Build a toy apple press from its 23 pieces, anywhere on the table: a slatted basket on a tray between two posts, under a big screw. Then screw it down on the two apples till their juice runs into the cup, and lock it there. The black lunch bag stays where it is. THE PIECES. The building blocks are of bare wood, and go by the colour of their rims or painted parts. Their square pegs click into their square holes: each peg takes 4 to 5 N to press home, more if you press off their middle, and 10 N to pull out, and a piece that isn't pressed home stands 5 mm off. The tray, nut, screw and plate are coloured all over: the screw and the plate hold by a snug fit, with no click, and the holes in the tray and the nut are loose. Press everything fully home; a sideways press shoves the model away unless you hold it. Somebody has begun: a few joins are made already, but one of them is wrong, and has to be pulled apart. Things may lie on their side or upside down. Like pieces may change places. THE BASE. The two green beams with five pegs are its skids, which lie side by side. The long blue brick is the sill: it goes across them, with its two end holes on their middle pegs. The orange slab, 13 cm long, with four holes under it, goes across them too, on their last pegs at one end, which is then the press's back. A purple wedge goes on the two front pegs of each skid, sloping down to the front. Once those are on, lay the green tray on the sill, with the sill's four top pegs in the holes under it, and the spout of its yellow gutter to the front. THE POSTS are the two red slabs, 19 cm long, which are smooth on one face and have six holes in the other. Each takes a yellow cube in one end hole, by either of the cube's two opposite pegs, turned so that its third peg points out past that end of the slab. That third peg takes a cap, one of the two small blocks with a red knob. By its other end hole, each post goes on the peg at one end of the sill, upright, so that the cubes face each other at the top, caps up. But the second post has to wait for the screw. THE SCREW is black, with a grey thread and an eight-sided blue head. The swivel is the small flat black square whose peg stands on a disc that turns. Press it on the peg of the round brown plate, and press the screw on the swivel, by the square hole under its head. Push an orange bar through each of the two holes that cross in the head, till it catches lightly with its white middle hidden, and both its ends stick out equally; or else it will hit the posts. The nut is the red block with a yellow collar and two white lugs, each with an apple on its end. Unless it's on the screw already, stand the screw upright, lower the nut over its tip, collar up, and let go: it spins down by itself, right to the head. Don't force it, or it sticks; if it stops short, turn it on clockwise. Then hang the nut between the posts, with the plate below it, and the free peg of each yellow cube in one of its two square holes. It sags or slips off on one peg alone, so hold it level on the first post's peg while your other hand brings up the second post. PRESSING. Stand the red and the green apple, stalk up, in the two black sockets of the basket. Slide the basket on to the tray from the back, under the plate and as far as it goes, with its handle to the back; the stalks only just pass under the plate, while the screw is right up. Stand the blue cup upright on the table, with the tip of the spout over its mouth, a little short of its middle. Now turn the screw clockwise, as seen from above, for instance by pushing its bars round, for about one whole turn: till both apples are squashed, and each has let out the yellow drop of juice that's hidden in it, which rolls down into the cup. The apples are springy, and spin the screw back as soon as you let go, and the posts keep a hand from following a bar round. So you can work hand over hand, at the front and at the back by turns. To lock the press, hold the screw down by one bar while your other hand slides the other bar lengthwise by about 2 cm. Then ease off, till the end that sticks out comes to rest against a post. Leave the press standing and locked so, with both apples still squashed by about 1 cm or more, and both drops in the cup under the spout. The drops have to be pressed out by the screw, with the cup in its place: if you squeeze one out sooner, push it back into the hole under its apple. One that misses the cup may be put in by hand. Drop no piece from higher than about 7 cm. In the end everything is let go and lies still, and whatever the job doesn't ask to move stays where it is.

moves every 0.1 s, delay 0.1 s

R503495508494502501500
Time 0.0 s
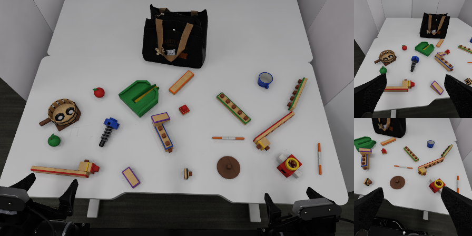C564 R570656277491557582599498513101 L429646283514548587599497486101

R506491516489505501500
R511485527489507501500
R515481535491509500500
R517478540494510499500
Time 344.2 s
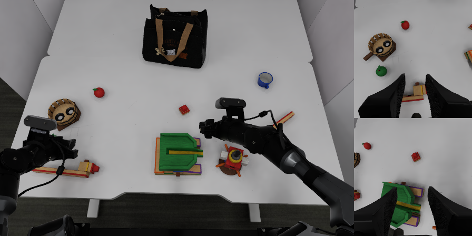C564 R526673333458574552591540516052 L421669316513581557597500477035

R519510544510522505500
R516509529506516503500
R521512525506515502500
R515510515503512499500
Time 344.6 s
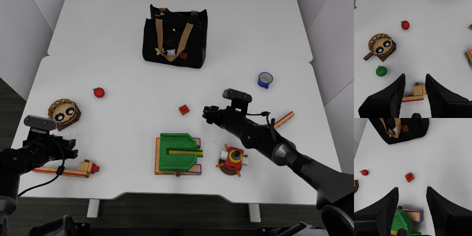C564 R530675345465566566589545503049 L421669316513581557597500477035

R522512518503516497500
R519510514502512496500
R527514516502516494494
R533516518502518494494
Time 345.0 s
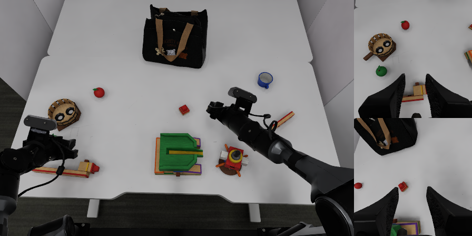C564 R537678350476564573589545490047 L421669316513581557597500477035

R528513515502515494500
R533514512502516493500
R538516511501518492500
R534514508501515493500
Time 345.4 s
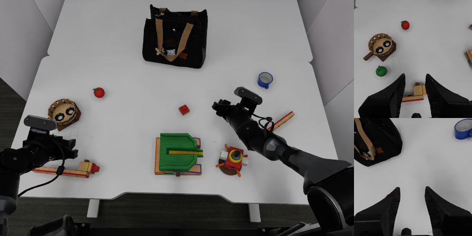C564 R545682354492563577588541476043 L421669316513581557597500477035

R537515504500516492500
R540517502499517490500
R535516500498514491500
R538517496497515490500
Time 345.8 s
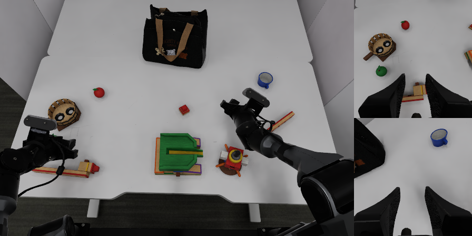C564 R556685356509563577585535461043 L421669316513581557597500477035

R541518493496516489500
R535515493497514490500
R536516488496515489500
R539517485494516487500
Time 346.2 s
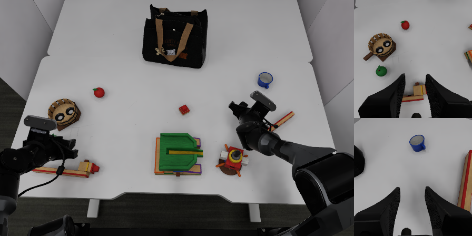C564 R566689354526564572581527447043 L421669316513581557597500477035

R534515486494513489500
R533514483493513489500
R532513482494512489500
R531513481493512489500
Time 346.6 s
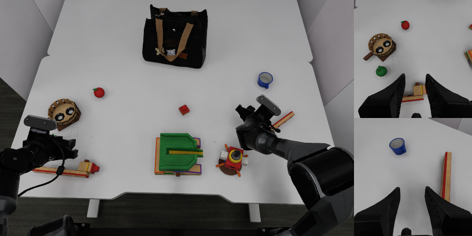C564 R576693350542565564574516435043 L421669316513581557597500477035

R524510485495509491500
R521508485495508492500
R519507486495507493500
R518507486495506493500
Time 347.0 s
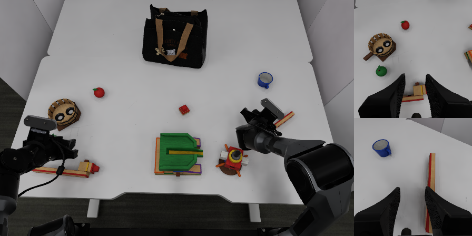C564 R581695347552564556568508428043 L421669316513581557597500477035

R516507486495506493500
R515507487495505494500
R514507487495505494500
R514506488496504494500
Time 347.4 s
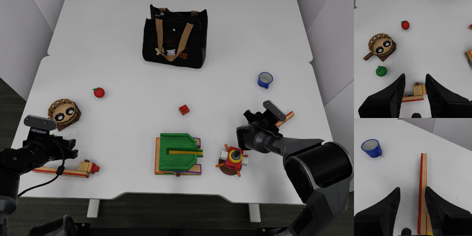C564 R585696344557564551565504424043 L421669316513581557597500477035

R514506488496504494500
R513505490496504494500
R510505491497503495500
R508504493497502496500
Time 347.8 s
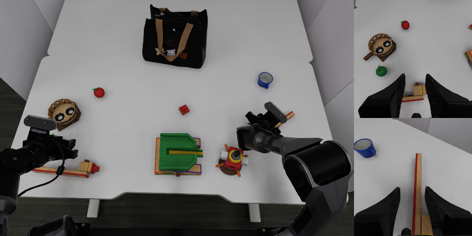C564 R587697342560564548562500422043 L421669316513581557597500477035

R507503494498501497500
R507503494498501497500
R506503494498501497500
R506503494498501497500
R506503494498501497500
R506503495498501497500
R506503495498501497500
R506503494498501497500
R505503494498501497500
R505503495498501497500
R505503495498501497500
R505503495498501497500
R505503495498501497500
R505503495498501497500
R505502495498501497500
R504502496
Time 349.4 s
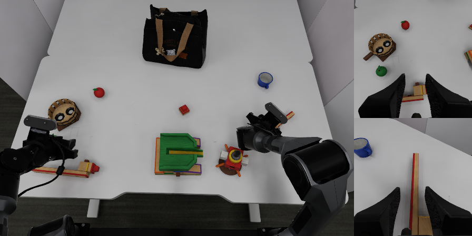C564 R588697341562563547561498421043 L421669316513581557597500477035

R502501497
R501501498
R501501498
hold
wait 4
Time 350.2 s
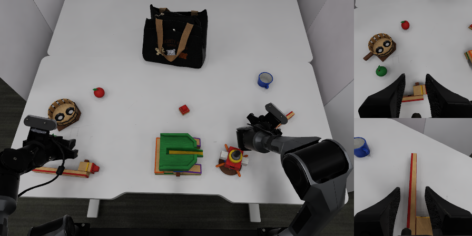C564 R588698341563563546561497421043 L421669316513581557597500477035

hold
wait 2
R507507506
R513514511501501501500
R517517514502502502500
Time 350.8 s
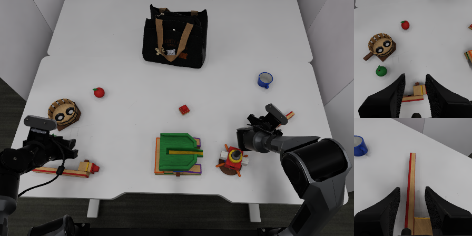C564 R590699340564563544560495420043 L421669316513581557597500477035

R514516516503502503500
R509513517503501504500
R504508513502500504500
R503506512502500503500
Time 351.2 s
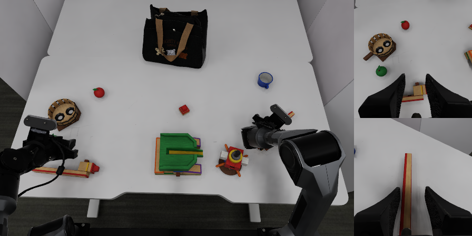C564 R596705343565563543558495419043 L421669316513581557597500477035

R502505511502500503500
R503506511502500503500
R503506511502500503500
R502505511502500503500
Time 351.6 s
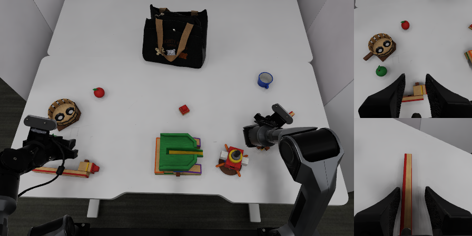C564 R598707344565563542557496418043 L421669316513581557597500477035

R502505511502500503500
R502505510502500503500
R500503509502499503500
R499501507502499503500
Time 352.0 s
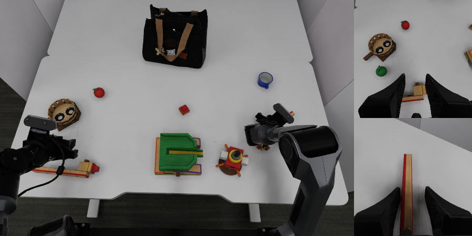C564 R600708346565563542556496418043 L421669316513581557597500477035

R497500507502499503485
R497500506502499502485
R497500506502499502493
R497500505
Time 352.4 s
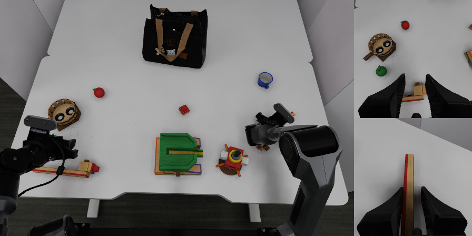C564 R600709346565563542557497418029 L421669316513581557597500477035

R497500505
R497500505
R497500505501499502472
R498500505501499502472
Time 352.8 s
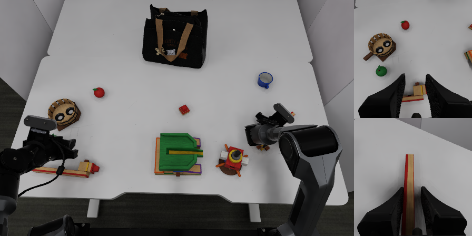C564 R600709346565563543557497418022 L421669316513581557597500477035

R497500505501499502486
R497500505501499502486
R498500504501499502486
R497500504
R497500505
R497500504
R498500504
R498500504
R497500504
R497500504
R497500505
R498500504
R498500504
R498500504
R497500504
R498500504
R498500504
R498500504
R498500504
R498500504
R498500504
R498500504
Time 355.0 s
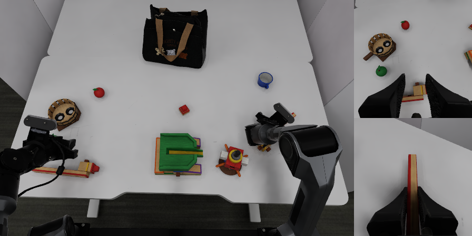C564 R600709347565563543557498418016 L421669316513581557597500477035

R498500503
R498500502
R498500501
R498500501
R498486502 L515503499504503498495
R498472502 L530506498508506497495
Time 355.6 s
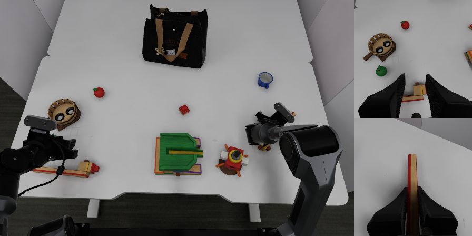C564 R600708347564564543557498418016 L421669316514581557597500477034

R498474501 L526507498507505497500
R499467501505501501490 L529505497508505496492
R499463500509501502490 L534505498509507495492
R499457500510501502490 L540507497510509494495
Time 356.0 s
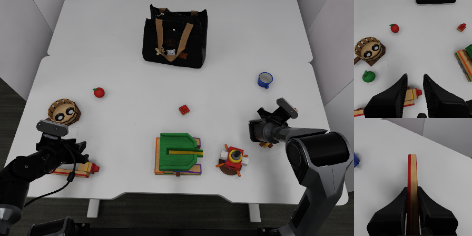C564 R599700348562564545558501418016 L431672315522576561595497470026

R494465498510500505490 L542507496508510494491
R488474497510499508490 L542507496507510494492
R484481496510498511490 L542506496506511494500
R487487497507498508490 L527505497503506496500
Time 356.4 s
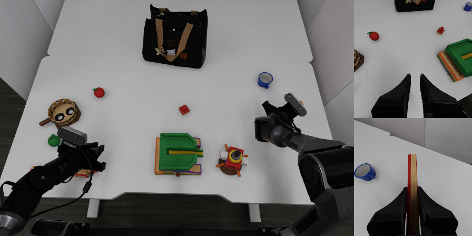C564 R598690348559562552557514419016 L446674313536569563590493457016

R485492498506497509490 L527506497501506498493
R482495498506497510490 L532509496500507498493
R478497498507497513490 L538512495500510498500
R483497499505497509490 L526510496500507500500
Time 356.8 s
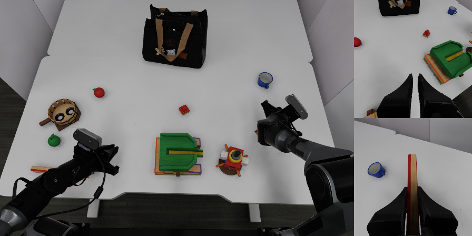C564 R593688348551564558557526422016 L457675312545566560585490448008

R482497499505497510490 L526509496500506501492
R480497498505497511490 L531510496499506501493
R477497498505497513490 L538510496500507502500
R483497499504498510490 L527504499501504501500
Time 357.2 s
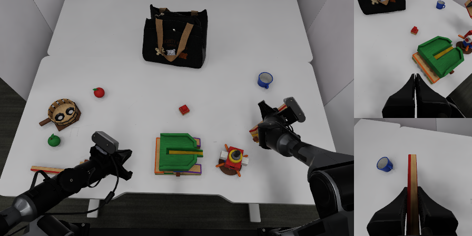C564 R587688348541566563554537425016 L468679310550568554579490440000

R482496499504498510490 L528504500501503502500
R480496498504498512490 L534503499502503502500
R477497497504498514490 L540505498502503504500
R482497498503498511490 L527503499502502503500
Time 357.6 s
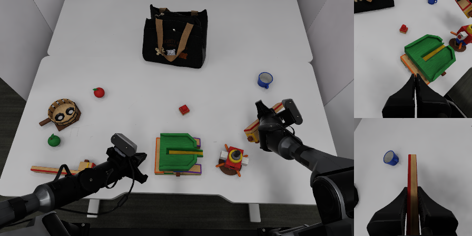C564 R582688348532568566550547427016 L479682308551569551576491436000

R480497498502498512490 L527504500503500504500
R477497498502498514490 L532506500504500504500
R476497497502498514490 L534506499504500504500
R471497497501498518490 L531509504503500503500
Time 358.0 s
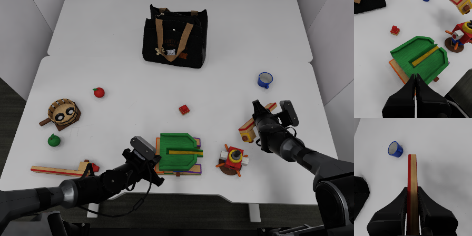C564 R575688348521570568544556429016 L489684307549570551575496434000

R467497496501498520490 L528512509503499502500
R462497496499498523490 L523515515
R461497496498499524490 L520516517
R459497496496498524490 L512514512501501500500
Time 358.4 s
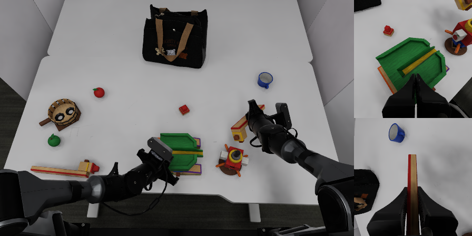C564 R566689347504573568531564430016 L498690309546572552576499435000

R458495497495499525490 L505512506500501501500
R457494499497498525490 L500510500499501502500
R470494500498498517490 L499506498
R482494501497499508490 L499505498
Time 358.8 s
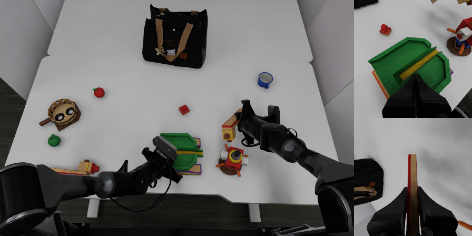C564 R554688346484574565515567427016 L500693311546572552576499435000

R479496500494499510490 L497510495497501502500
R469497499490499515490 L495515492496501503500
R459497497486498519490 L493519489494501504500
R456499495484497519490 L492523486493502505500
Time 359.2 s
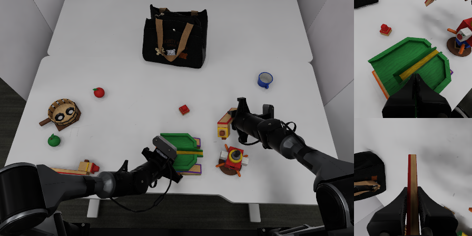C564 R547687347474574561507565424016 L500693312546572552576498435000

R456500494484497518490 L490528484492502506500
R456499494483498518490 L488531482491502507500
R456498495482497517490 L486535479490503509500
R455498494481497515490 L486535479490503509500
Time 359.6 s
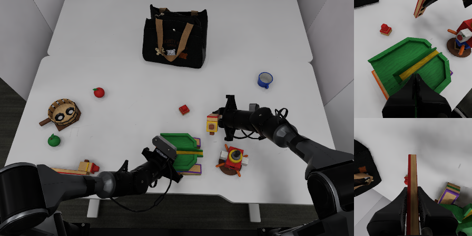C564 R535688346458577549497553415016 L500693312546572552576498436000

R454498493480496514490 L487533479490504508500
R453498492479496512490 L487532480490503508500
R453497492478495511490 L487532480490503508500
R467497493485497507490 L487532479491504508500
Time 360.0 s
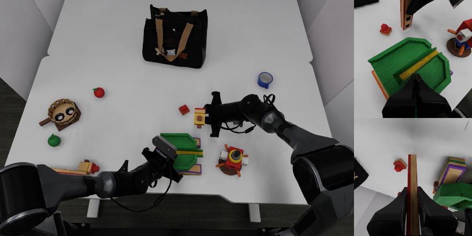C564 R519688345443577528494530405016 L500693312546572552576498436000

R471498493486497504490 L487532479491503508500
R472498494487497503490 L487532480490503508500
R471498494487497503490 L487531480491503508500
R475501493488497502490 L487531480491504508500
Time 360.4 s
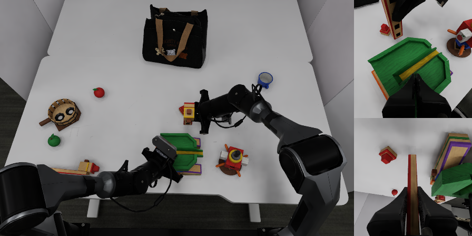C564 R510688345438578514496514401016 L500693312546572552576497436000

R479503494490497502490 L487532480491503508500
R483504495491498501490 L487532480491503508500
R489503493494499501490 L487531480491503508500
R492502490496500501490 L487531480491503508500
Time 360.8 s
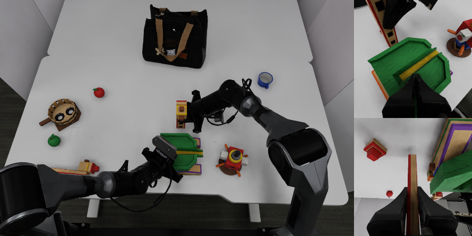C564 R505690344437578504498503400016 L500693312546572552576497436000

R495501489 L487531480491503508500
R495502488 L487531480491504508500
R495500489 L487531480491504508500
R495496494 L487532480491503508500
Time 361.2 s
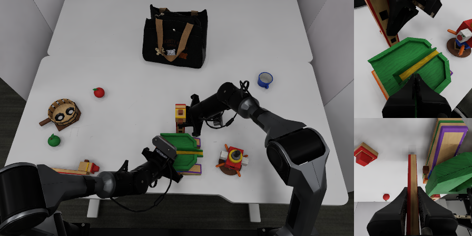C564 R504693340438578500499499400016 L500693312546572552576497436000

R495493498 L487532480490503508500
R494492500 L487532480490503508500
R495493500 L487532480491503508500
R495493500 L487531479491503508500
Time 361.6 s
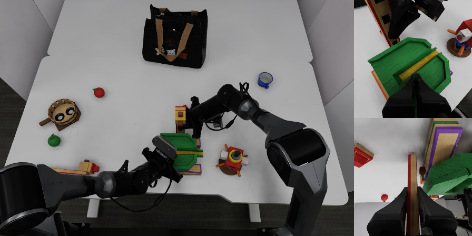C564 R504693339438578500499499400016 L500693312546572552576498435000

R495493500 L487531480491503508500
R495493500 L487531480491503508500
R495493500 L487532480491503508500
R495493500 L487531480491503508500
R495493500 L487531480491503508500
R495493501 L487531480491503508500
R495494500 L487531479491503508500
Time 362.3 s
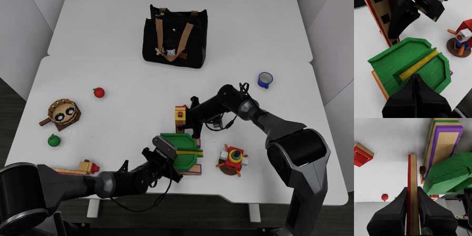C564 R504693339437578501498499400016 L500693312546572552576498435000

R497496500 L487531480491503508500
R498498500 L487532480491503508500
R499498500 L487532480491503508500
R499498500 L487531480491503508500
R498498500 L487531480490503508500
R498498500 L487531480491503508500
R499498500 L487532480491503508500
R499498501 L487532480490503508500
R499498501 L487531480491503508500
R499498501 L487531480491503508500
R499498501 L487531480490503508500
R499498500 L487531480491503508500
R499498500 L487532479490503508500
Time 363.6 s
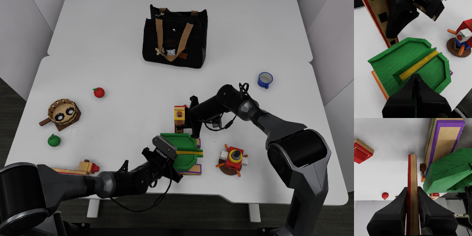C564 R503692339437578501498500400016 L500693312546572552576498435000

L487532480490503508500
L487532480490503508500
L487532480490503508500
R498500498500499499490 L487531479490503508500
R498500496 L487531479490503508500
R498499496 L487532479490503508500
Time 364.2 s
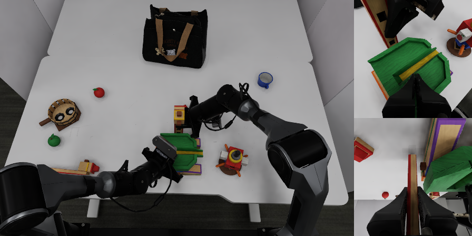C564 R503691339437577501498500400016 L500693312546572552576498435000

R500500496 L487532479490503508500
R501501497 L487532479490503508500
R502502498 L487532480490503508500
L487532480490503508500
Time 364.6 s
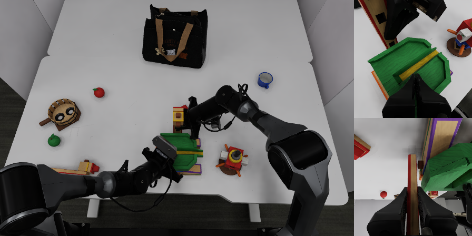C564 R502691338437577501499500400016 L500693312546572552576498435000

L487532479490503508500
L487532479490503508500
L487532479490503508500
L486532480490503508500
L487532479490503508500
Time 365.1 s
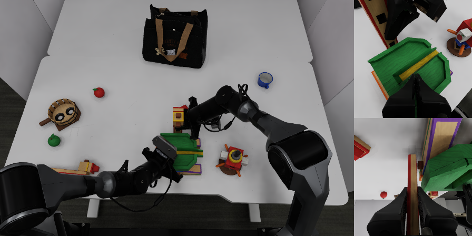C564 R502691338437577501499501400016 L500693312546572552576498435000

L487532479490503508500
L487532479490503508500
L487533479490503508500
R500499499 L487533480490503508500
R500499497 L487532480490503508500
R500500495499500500490 L487531480490503508500
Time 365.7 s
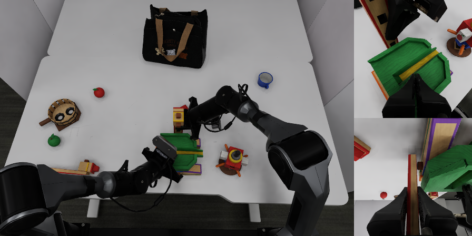C564 R503691338437578501499500400016 L500693312546572552576498435000

R499500494 L487531479490503508500
R499500494498499500490 L487532479490503508500
R499501492 L487532479490503508500
R499501491 L487532480490503508500
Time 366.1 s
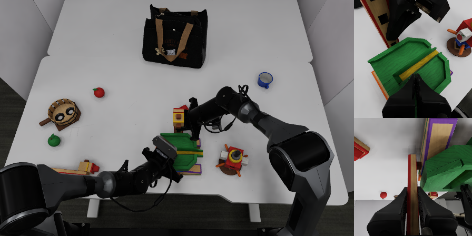C564 R503691337437578501499501400016 L500693312546572552576498435000

R499501490497498500490 L487532480490503508500
R499502490497498500490 L487532480490503508500
R499502490497498500490 L487532479490503507500
R499502490497498500490 L487532479490503507500
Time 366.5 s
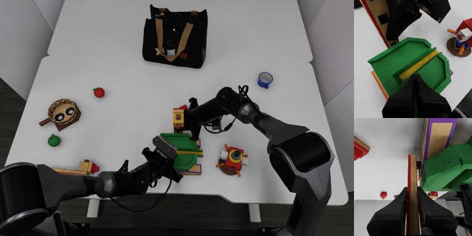C564 R503691337438578502498501400016 L500693312546572552576498435000

R499502490497498500490 L487532479490503508500
R499502491497498501490 L487532479490503508500
R499501493497498501490 L486532479491503508500
R499501494497498501490 L486533479490503508500
